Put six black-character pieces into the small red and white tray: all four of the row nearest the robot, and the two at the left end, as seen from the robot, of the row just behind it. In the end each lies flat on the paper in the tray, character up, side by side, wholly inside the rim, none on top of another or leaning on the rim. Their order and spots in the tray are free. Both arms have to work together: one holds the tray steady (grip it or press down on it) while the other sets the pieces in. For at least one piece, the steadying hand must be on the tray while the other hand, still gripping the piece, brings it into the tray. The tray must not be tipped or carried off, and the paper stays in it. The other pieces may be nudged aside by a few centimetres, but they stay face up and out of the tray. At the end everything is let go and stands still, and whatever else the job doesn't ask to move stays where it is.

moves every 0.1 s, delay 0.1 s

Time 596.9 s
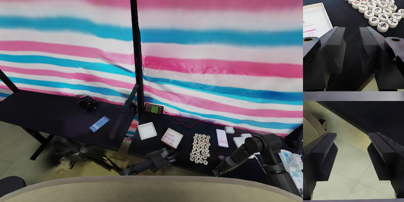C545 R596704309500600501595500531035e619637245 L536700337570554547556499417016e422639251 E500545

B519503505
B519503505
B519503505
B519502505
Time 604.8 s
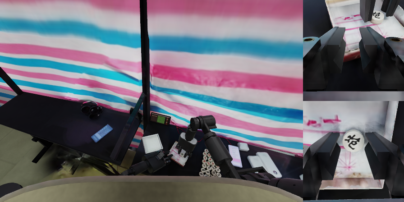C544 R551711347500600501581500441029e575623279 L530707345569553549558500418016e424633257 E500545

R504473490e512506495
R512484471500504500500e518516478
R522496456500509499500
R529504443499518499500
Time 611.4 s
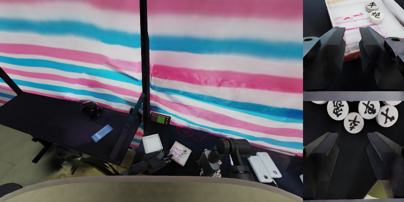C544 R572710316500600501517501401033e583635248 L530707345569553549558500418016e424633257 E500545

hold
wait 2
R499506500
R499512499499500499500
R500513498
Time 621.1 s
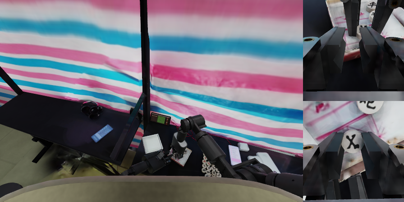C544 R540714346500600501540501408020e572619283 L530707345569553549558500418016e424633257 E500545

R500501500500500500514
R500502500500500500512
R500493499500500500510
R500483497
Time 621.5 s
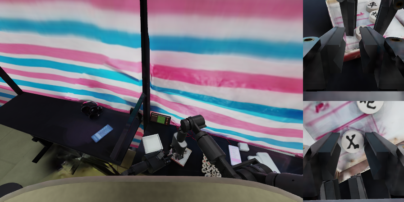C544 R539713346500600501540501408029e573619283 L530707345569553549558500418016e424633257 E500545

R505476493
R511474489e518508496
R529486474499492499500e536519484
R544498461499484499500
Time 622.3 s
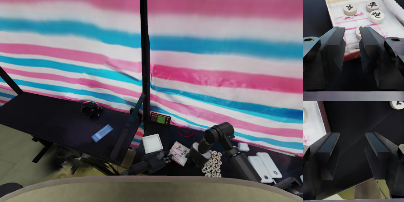C544 R566704321499600502579502438030e606630264 L530707345569553549558500418016e424633257 E500545

R552506455499465499505
R548507459500469500500
R532511473500478500500
R519514485499485499500
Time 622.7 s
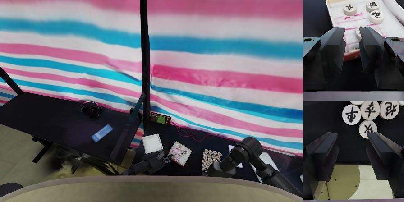C544 R585709304500600501598500482033e630627253 L530707345569553549557500418016e424633257 E500545

R507508494499493500500
R502502498
hold
hold
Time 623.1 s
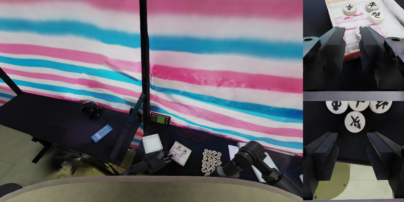C544 R585710303500600500599500486033e633626251 L530707345569553549558500418016e424633257 E500545

hold
R502506501501499499500
R504511502
R502513501
R499513501
R499508505
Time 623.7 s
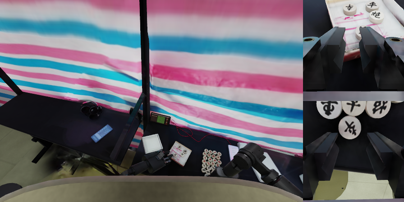C544 R587715304501600501599499486033e633626251 L530707345569553549558500418016e424633257 E500545

R500503511e502498508
R501501511501500501500e503497509
R501500510
R501500505
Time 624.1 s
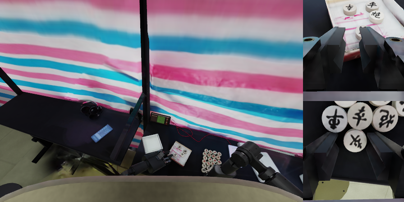C544 R587716307500600502599500486033e632626253 L530707345569553549558500418016e424633257 E500545

hold
hold
hold
R500500500499500500478
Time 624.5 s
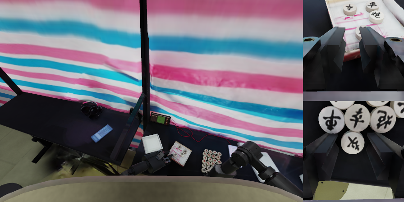C544 R587716308500600502599500486033e632626253 L530707345569553549558500418016e424633257 E500545

R500500500499500500478
R500499500500500500485
R500499500500500500492
R501491501500501500492
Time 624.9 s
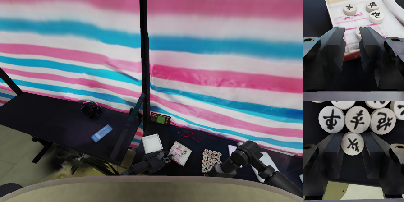C544 R587716308500600502599500487020e633626254 L530707345569553549558500418016e424633257 E500545

R503482501500501500492
R494476507
R485473513
R470481528500503500490
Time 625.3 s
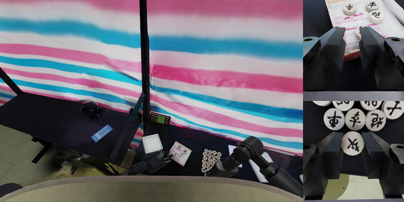C544 R585707311500600501599500485020e629625259 L530707345569553549558500418016e424633257 E500545

R460492541500507500490e455504541
R452494548500511500490e445501543
R450494549500513500490
R449494550500514501490
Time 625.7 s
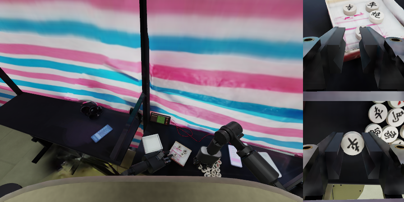C544 R567704329501600500596499471020e610625275 L530707345569553549558500418016e424633257 E500545

R449494551500514501490
R451494548500511501490
R454495544500509500490
R468505531501505500490
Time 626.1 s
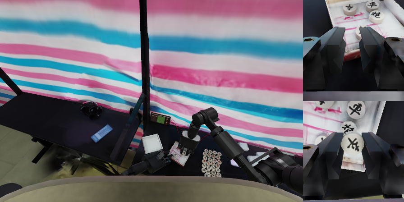C544 R548703349501600500589499454020e589618289 L530707345569553549558500418016e424633257 E500545

R479513518
R492522507
R497524502
R499518500
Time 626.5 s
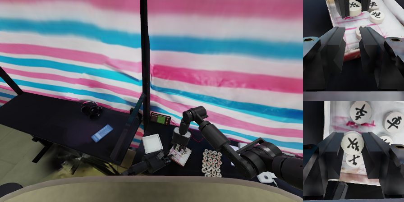C544 R543712354500600501588500453020e579612295 L530707345569553549558500418016e424633257 E500545

R499511500
R499504501
hold
hold
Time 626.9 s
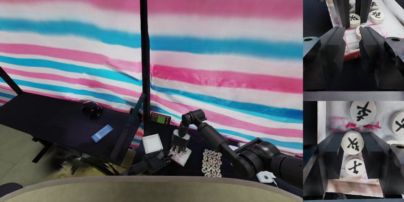C544 R543714354500600501588500453020e578611295 L530707345569553549558500418016e424633257 E500545

hold
hold
R500500500500500500514
R500500500500500500511
R501493499499500500509
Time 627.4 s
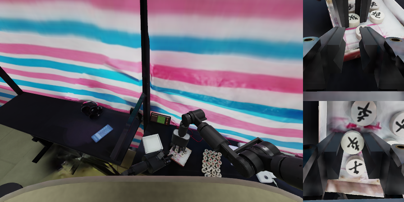C544 R543714354500600501588500453028e579612295 L530707345569553549558500418016e424633257 E500545

R502485497
R505477495
R507472494
R520484477500501500500
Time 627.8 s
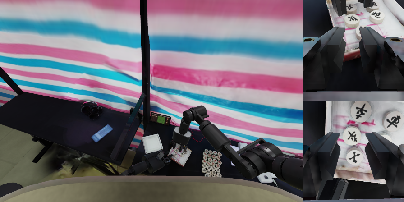C544 R544704353500600501588501453029e584615292 L530707345569553549558500418016e424633257 E500545

R533495463500503500500
R544503453499506499500
R545504451499509500500
R547506449499510500505
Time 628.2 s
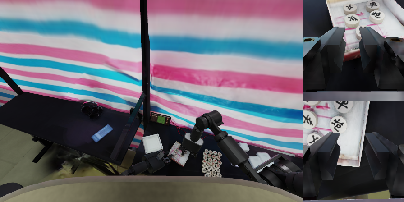C544 R561704333499600501583501444029e602626276 L530707345569553549558500418016e424633257 E500545

R547506449500510499505
R542507454500510499505
R538508458500509500500
R525511473500507500500
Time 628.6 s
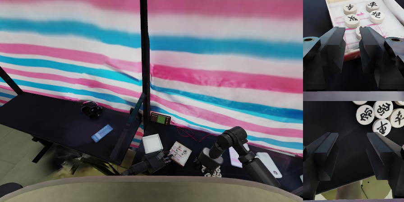C544 R577706316500600501575501433033e614631261 L530707345569553549558500418016e424633257 E500545

R514514486499505499500
R505508495
R501502498
hold
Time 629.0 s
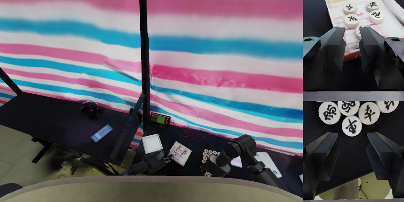C544 R580709312501600500572500430033e619631255 L530707345569553549558500418016e424633257 E500545

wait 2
R497506499
R494511498501500501500
R496513497
R499514498
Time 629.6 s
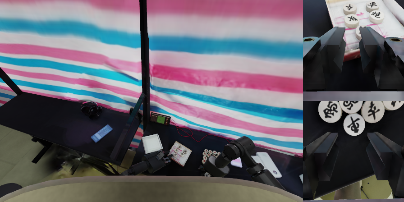C544 R579714312500600501571501430033e618632254 L530707345569553549558500418016e424633257 E500545

R503509504
R507504509
R508501508
R506500507
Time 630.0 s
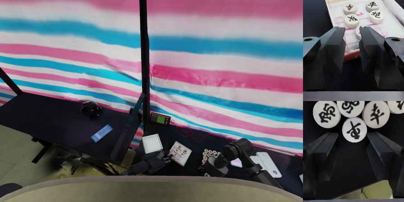C544 R581716314500600501572501430033e618632254 L530707345569553549558500418016e424633257 E500545

R503500504
R501500502
hold
hold
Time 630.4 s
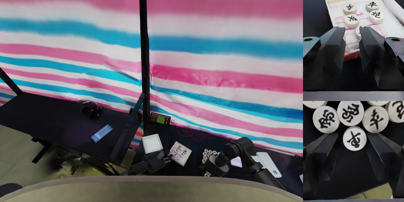C544 R581716315500600501572501430033e618631255 L530707345569553549558500418016e424633257 E500545

R500500500500499500479
R500500500500499500479
R500500500500500500485
R500499500500500500490
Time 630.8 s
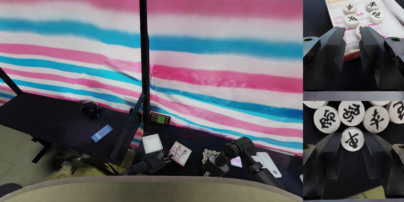C544 R581716315500600501572501431023e619631255 L530707345569553549558500418016e424633257 E500545

R500489500500500500490
R500480499500500500490
R489475506
R478473512
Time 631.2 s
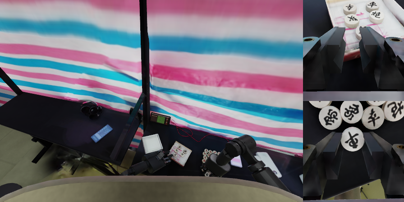C544 R581709315500600500572500430023e616631258 L530707345569553549558500418016e424633257 E500545

R459481525
R446490535
R440492540
R440492540501499500490
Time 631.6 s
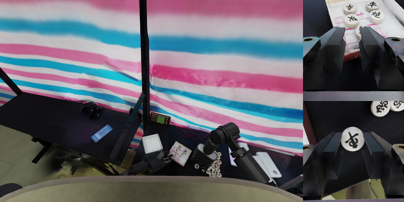C544 R558703331500600500572500430023e599628272 L530707345569553549558500418016e424633257 E500545

R454501531
R468509521501498500490
R486520509
R496527501499500500490
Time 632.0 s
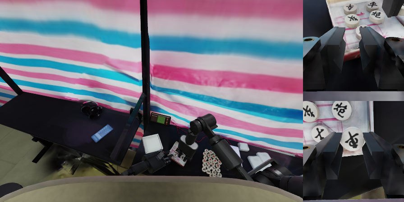C544 R546707339500600502573502432023e588624280 L530707345569553549558500418016e424633257 E500545

R500522498
R500513499
R499506500
hold
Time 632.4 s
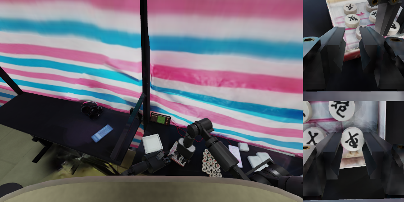C544 R547714338500600501573500431023e586624280 L530707345569553549558500418016e424633257 E500545

hold
hold
R500499500500500500514
R500499500500500500509
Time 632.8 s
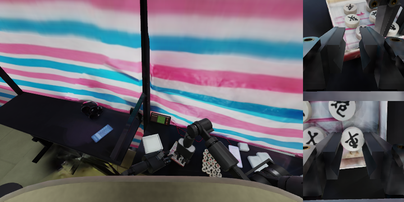C544 R547714338500600501573500431024e587624280 L530707345569553549558500418016e424633257 E500545

R501489501501500500506
R502479502
R508471496 L501496502
R514465490 L502493503
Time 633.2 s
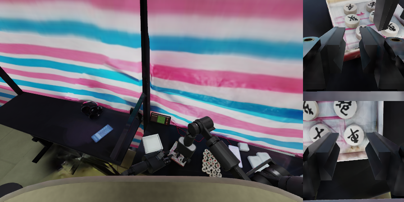C544 R548706338500600502573501432031e590625279 L530707345569554549558500418016e423633257 E500545

R529476483 L501489501
R542489478 L501485499
R537497480 L497479496
R525498486 L493473493e475506501
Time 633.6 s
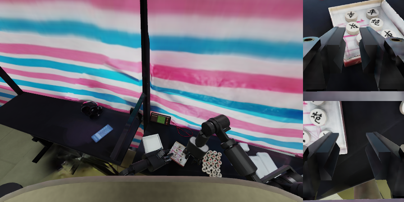C544 R563699330500600502572501431031e600628274 L530699345569554549558500418016e419634257 E500545

R512499493 L492479492e477505501
R503500498 L492486493
L495493497
L499499498
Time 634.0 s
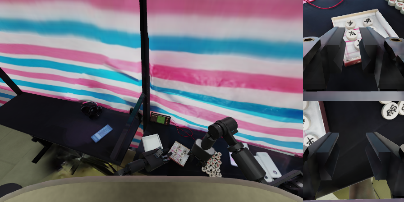C544 R564699329500600502573501431031e604629272 L527694343569554549558500418016e413636256 E500545

hold
hold
hold
hold
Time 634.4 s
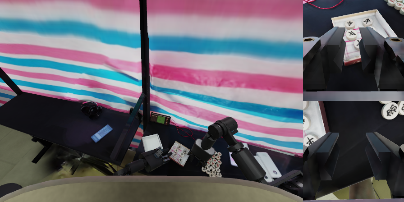C544 R564699329500600502573501431031e604629272 L527694343569554549558500418016e413636256 E500545

hold
hold
hold
hold
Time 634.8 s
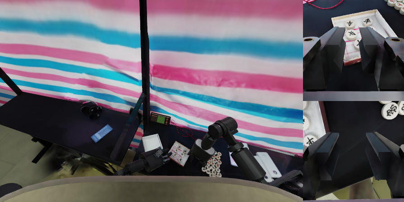C544 R564699329500600502573501431031e604629272 L527694343569554549558500418016e413636256 E500545

hold
hold
hold
hold
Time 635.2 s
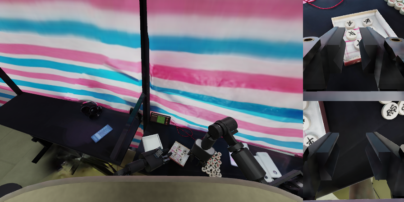C544 R564699329500600502573501431031e604629272 L527694343569554549558500418016e413636256 E500545

done
